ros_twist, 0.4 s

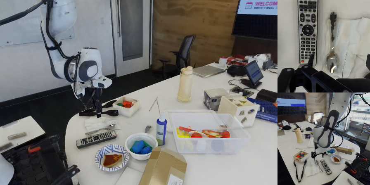R 458 214 129, -3 1 -100, 23 97 0, 87. Camera 130 -521 636, 58 68 -45, 76 -65 0

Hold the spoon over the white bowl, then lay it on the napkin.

finished: true
